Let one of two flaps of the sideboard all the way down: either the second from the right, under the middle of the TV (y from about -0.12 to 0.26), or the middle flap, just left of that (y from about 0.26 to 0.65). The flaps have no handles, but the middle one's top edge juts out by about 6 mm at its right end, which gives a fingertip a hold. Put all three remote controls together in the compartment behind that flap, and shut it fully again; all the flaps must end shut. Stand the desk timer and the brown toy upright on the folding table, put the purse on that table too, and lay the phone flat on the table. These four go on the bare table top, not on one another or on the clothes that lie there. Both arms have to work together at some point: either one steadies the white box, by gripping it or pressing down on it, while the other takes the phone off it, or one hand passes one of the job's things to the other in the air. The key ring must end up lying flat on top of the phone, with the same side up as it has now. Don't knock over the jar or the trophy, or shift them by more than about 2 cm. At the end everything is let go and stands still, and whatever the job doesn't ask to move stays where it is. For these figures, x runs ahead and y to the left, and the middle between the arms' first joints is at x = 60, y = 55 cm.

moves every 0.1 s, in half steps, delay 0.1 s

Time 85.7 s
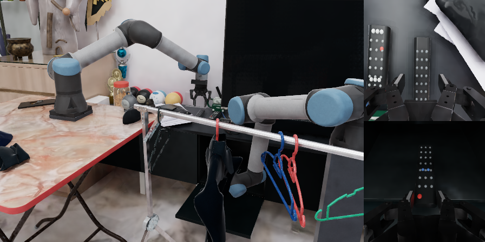C519 R574732661530566568591500460038 L533650747496599486404500528056

R467522564 L500546500
R467524564 L500540497
R480530547 L502532496
R492536533 L502526496
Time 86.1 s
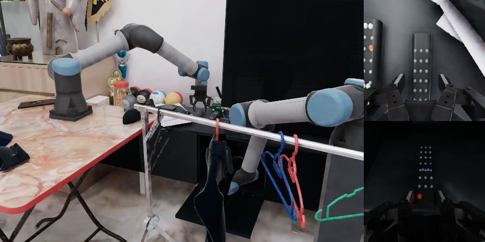C519 R568736673530566569592500460038 L533659747496599486404500528056

R501532514 L503514498
R500526507 L503506498
R503514500 L503500498
R503508500
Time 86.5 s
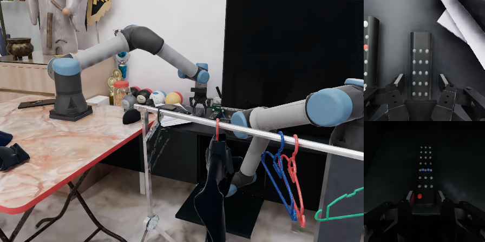C519 R567741675530566569592500460038 L533661747496599486404500528056

L503500498
L503500498
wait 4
R500500500500500500524 L502500499500502500460
R500500500500500500524 L500500500500502500460
